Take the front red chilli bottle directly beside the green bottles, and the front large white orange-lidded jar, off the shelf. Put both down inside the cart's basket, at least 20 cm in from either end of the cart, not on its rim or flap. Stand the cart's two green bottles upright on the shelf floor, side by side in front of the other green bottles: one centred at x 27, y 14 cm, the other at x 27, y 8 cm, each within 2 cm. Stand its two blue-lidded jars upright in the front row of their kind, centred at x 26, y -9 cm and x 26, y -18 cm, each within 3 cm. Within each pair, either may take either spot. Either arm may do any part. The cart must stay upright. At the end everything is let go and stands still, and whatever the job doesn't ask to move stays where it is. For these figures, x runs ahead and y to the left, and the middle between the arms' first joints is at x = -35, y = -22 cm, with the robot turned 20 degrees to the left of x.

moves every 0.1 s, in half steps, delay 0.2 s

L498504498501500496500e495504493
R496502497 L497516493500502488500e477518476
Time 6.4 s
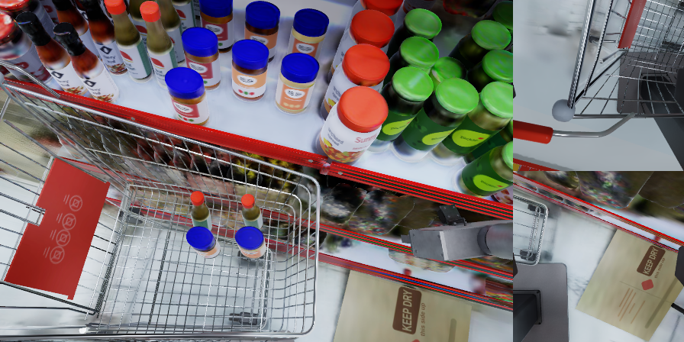C565 R591659293496596529599500515080e631650243 L383603273500600502599500517080e341585238

R496502497 L492530489497504477500e459530451
L482538483501504468500e441542424
L471536479506502460500e429546398
L461528480512500459500e424538375
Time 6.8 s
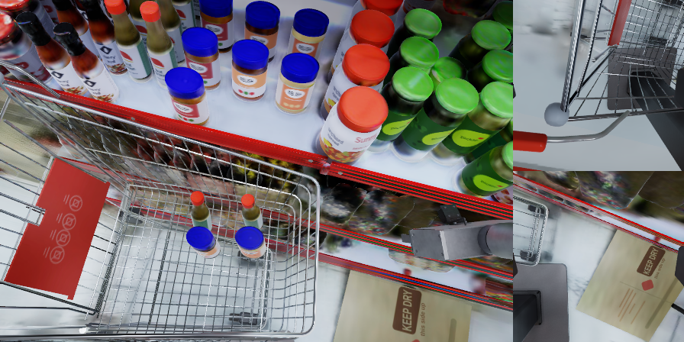C565 R591659293496596529599500515080e631649244 L382607271517599503598483514080e334589229

L450512484522498465500e425522357
L439494487529496472500e431500346
L431472491535496481500e439474341
L430450497543498494500e453446347
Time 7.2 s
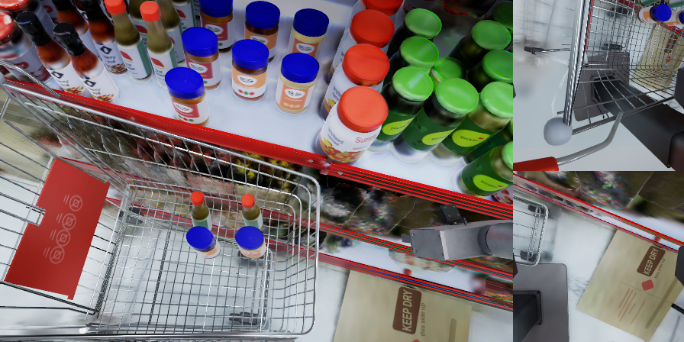C565 R591659293496596529599500515080e631649244 L374608270544588519589454506080e320592203

L437432502545502507500e467422361
L454420509546508515500e479402384
L477410517545514523500e492390408
L503414521540518528500e504384436
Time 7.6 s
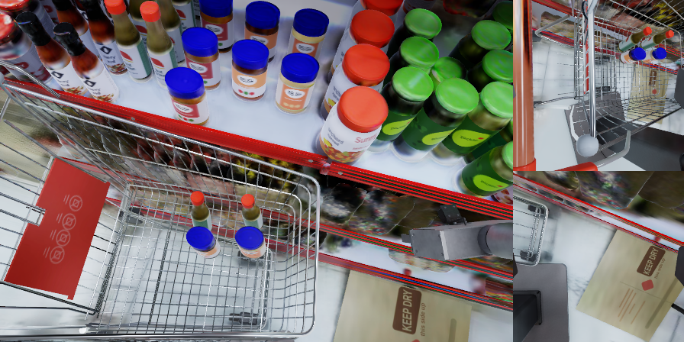C565 R591659293496596529599500515080e631649244 L362589273545573551589458481080e312577174

L526420526536520528500e510390459
L542436527528522527500e515400480
L549452524523520524500e517414495
L544468517515516519500e514438500
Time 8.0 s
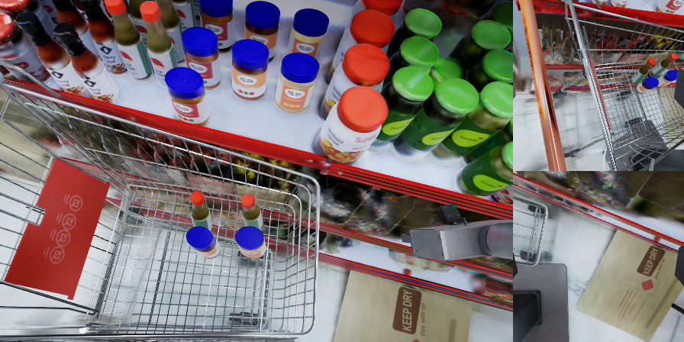C565 R591659293496596529599500515080e631649244 L367572279541566563590481461080e313560164

L531484509508512511500e510464503
L514500502501504504500e504486503
L506504499
L506504499
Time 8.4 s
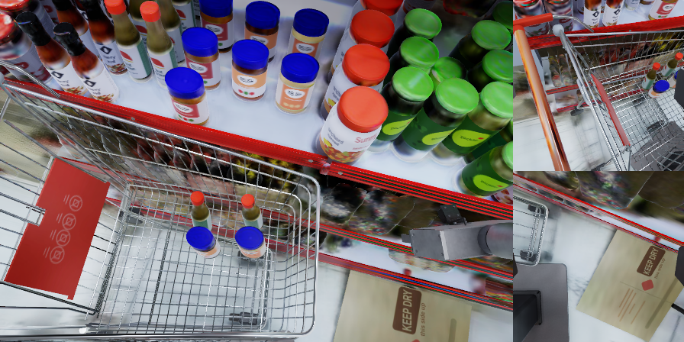C565 R591659293496596529599500515080e631649244 L372567281540564565588492453080e315549164

L506504499
L506504499
L506504499
L502502498
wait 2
L502502502e502494502
L502508510498500502500e505478505
L505514521493500503500e514456514
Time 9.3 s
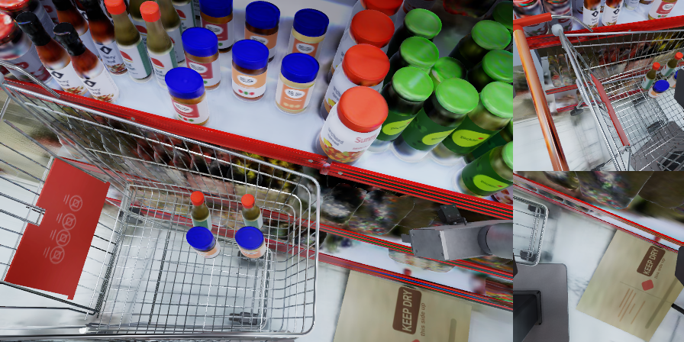C565 R591659293496596529599500515080e631649244 L373567282541564565588492453080e316546165

L507524533491500507500e522434526
L511534546489500508500e532418541
L521546558486500510500e542408559
L532562570484500512500e554404583
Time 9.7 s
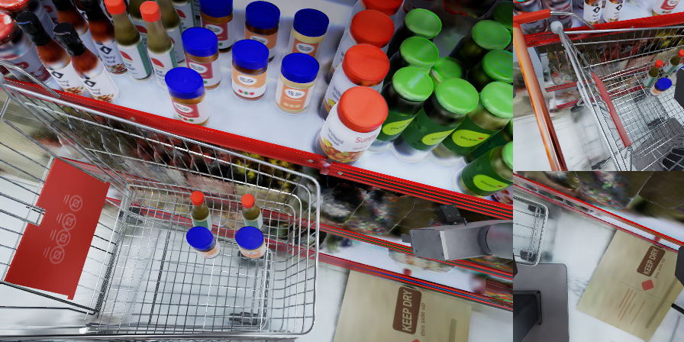C565 R591659293496596529599500515080e631649244 L375571288539568562588492453080e320536170

L545578578484504514500e569408606
L562596584483506516500e582420628
L580614587483508516500e597438646
L598636584486514514500e609462660
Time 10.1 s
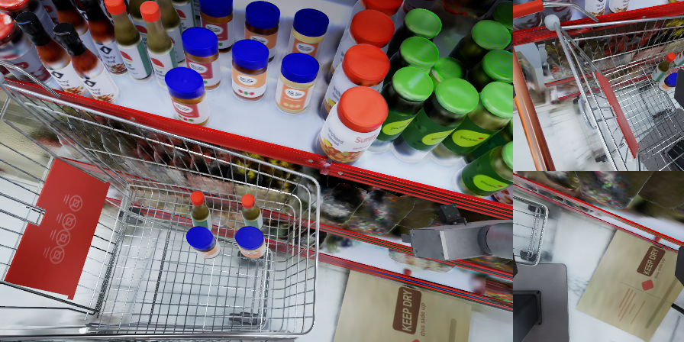C565 R591659293496596529599500515080e631649244 L384584306534577555588495453080e334519190

L618656575486516512500e620490666
L635672559486518512500e630518668
L651682541488522510500e636544658
L663688519489524506500e638568645
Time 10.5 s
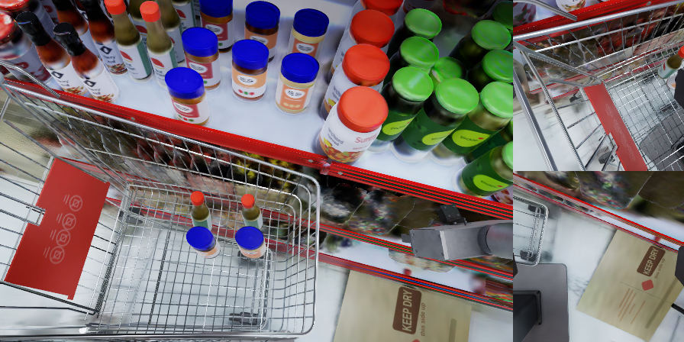C565 R591659293496596529599500515080e631649244 L408613323533583545583498444080e357516222

L669684495490524502500e635584624
L666674475492522501500e628592601
L658658459492520499500e618592577
L643636449492518497500e605586557
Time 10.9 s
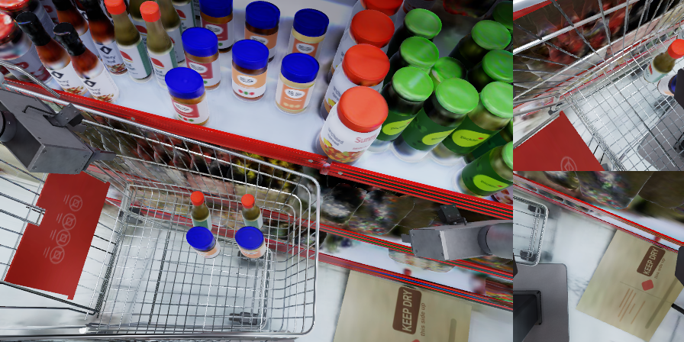C565 R591659293496596529599500515080e631649244 L443650326538586535573496431080e383529248

L619608449494514497500e585574537
L588578455494512497500e561554524
L551544469496508497500e535532511
L520516489e514512504
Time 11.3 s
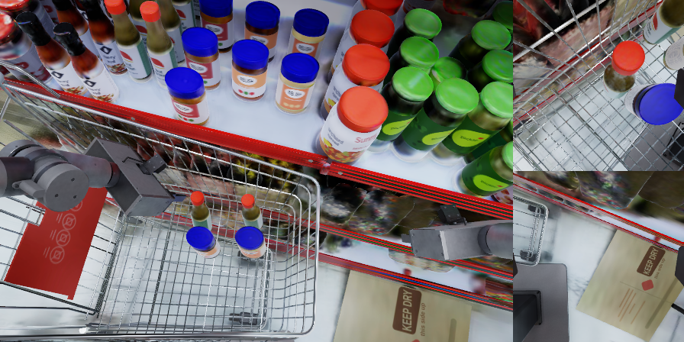C565 R591659293496596529599500515080e631649244 L469674316544586527564491424080e401544258

L505504497
hold
hold
hold
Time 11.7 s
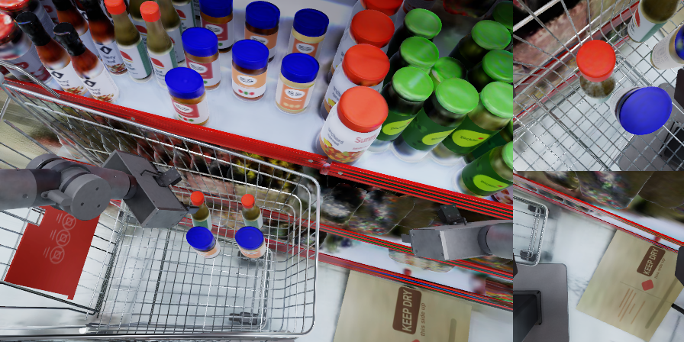C565 R591659293496596529599500515080e631649244 L471675316544586527564491423078e405547259

L504508503500500500493
L507518505500500500493
L508524503500500500485
L510524503500500500485
L510522503500500500487
L510522503500500500491e493530507
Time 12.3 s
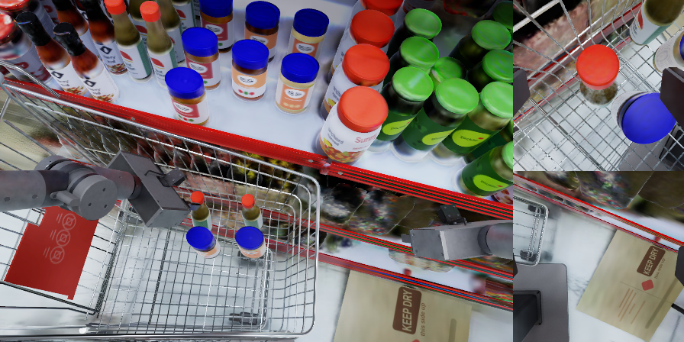C565 R591659293496596529599500515080e631649244 L473678317544585527564491423062e405550260

L510524503e491532507
L510524500
L510522503
L511522506
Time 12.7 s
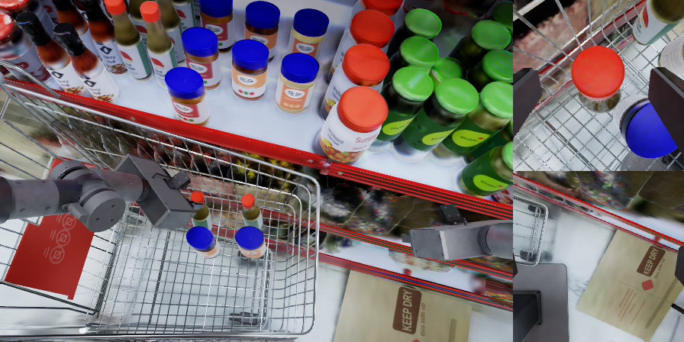C565 R591659293496596529599500515080e631649244 L474684318544586527564492423053e406556261

L512522504
L512522504
L508514501498500500493
L502506498498500498493
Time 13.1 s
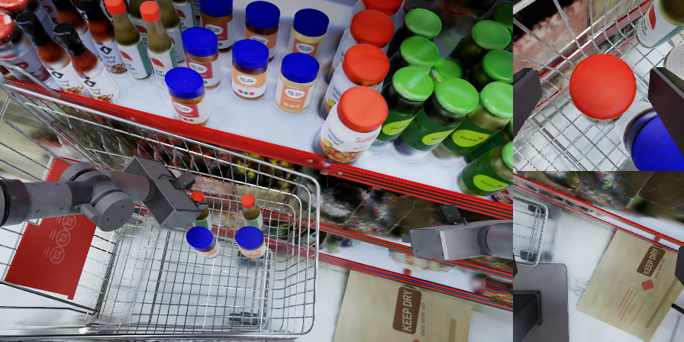C565 R591659293496596529599500515080e631649244 L477688320544586527564491424051e407560262

L500500500500500498485
L498500500500500500485
L500500500500500500485
L500500500500500500485
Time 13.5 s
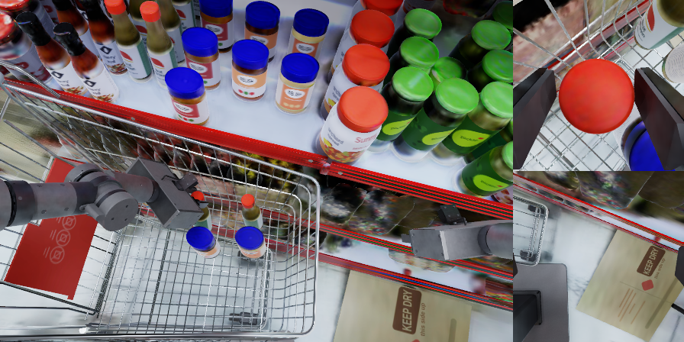C565 R591659293496596529599500515080e631649244 L477688319545585527564490424035e407562262

L500500500500500500485
L500500500500500500493
L500500500500500500493
L500488500500500500493
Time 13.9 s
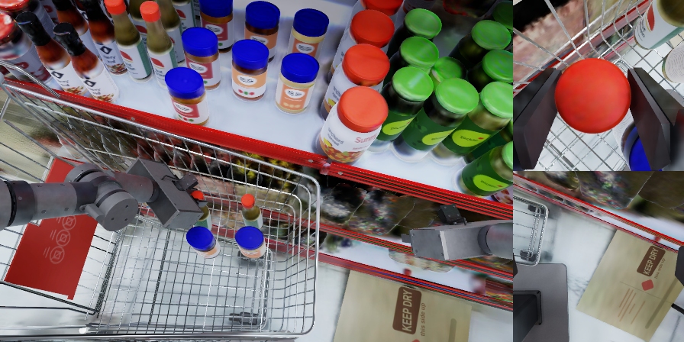C565 R591659293496596529599500515080e631649244 L477688319545585527564490424031e407561262

L498478500
L497472504
L495470507
L493472507
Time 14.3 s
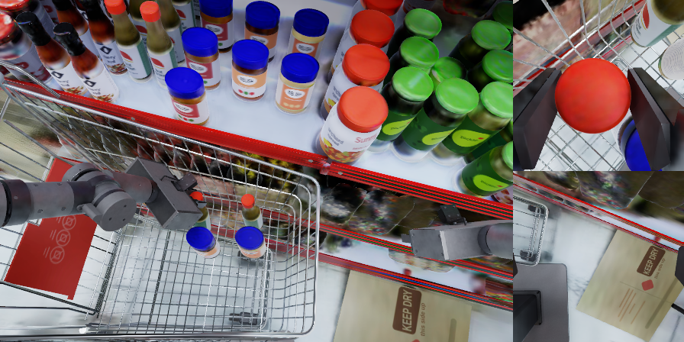C565 R591659293496596529599500515080e631649244 L477685318545586526563490423031e406559262

L491472507
L491472507
L491472507
L493472507
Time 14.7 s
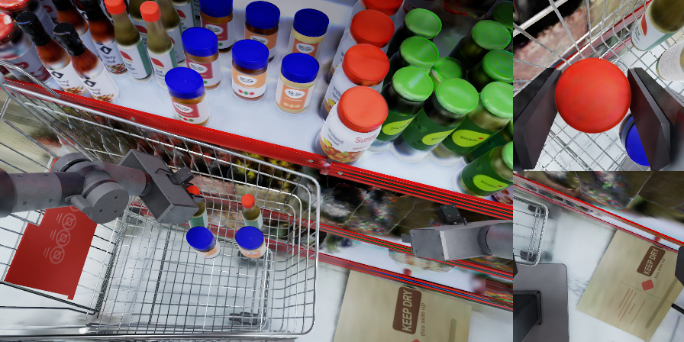C565 R591659293496596529599500515080e631649244 L475680320545586526563490423031e404555261

L493472507
L495484505
L497494504
hold
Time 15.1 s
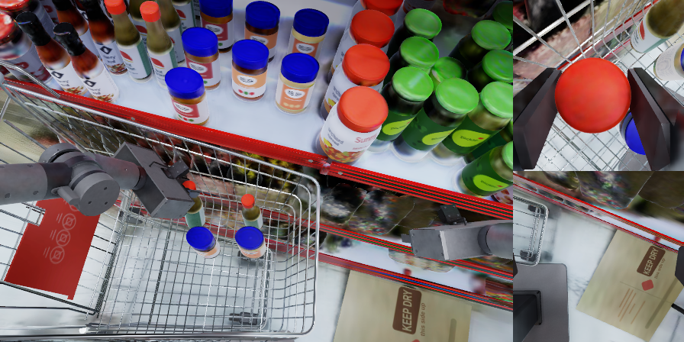C565 R591659293496596529599500515080e631649244 L474675320545586526564490423031e402552260

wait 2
L497482508500498502490e503486496
L488434524498490502490e496456487
L477374543499482504490e486420476
L466320553501478506490e478392458
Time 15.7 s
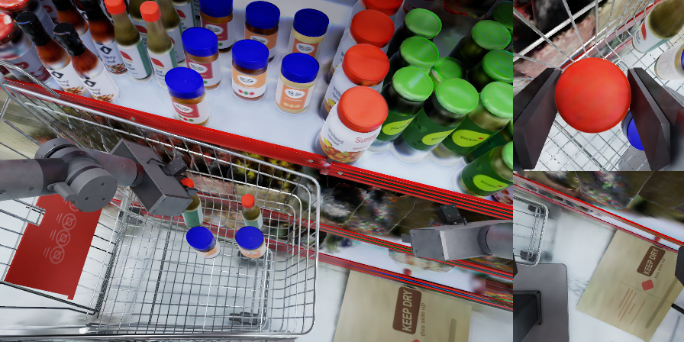C565 R591659293496596529599500515080e631649244 L472670322543587526566489426031e401546258

L459282546501474506490e474376443
L452262535505468507490e474372429
L453262519507468507490e476380421
L457286502507472505490e480400422
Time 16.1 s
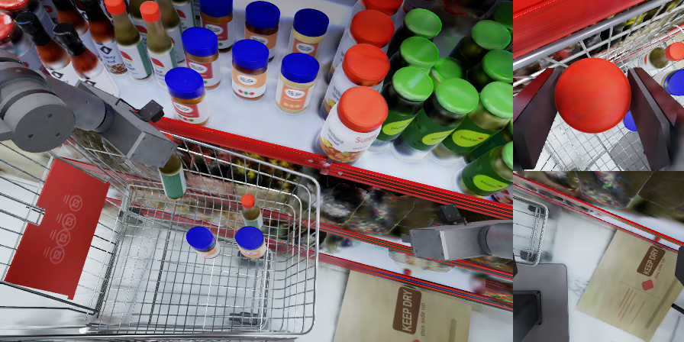C565 R591659293496596529599500515080e631649244 L463628330532589533581493442031e397526248

L466330495510476503490e484424433
L479394495508486503490e491454456
L492458497e497482481
L498492500
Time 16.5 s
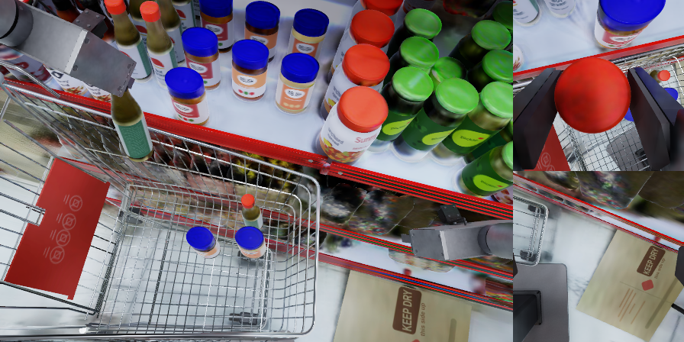C565 R591659293496596529599500515080e631649244 L456593329522588542590498457031e393509236

hold
hold
hold
L502500512
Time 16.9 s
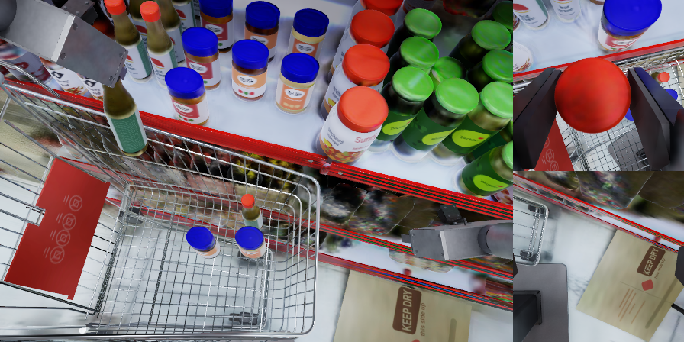C565 R591659293496596529599500515080e631649244 L456593328522588542590498457031e393508235

L503500523
L502500525
L504502525
L504502527
L506502527
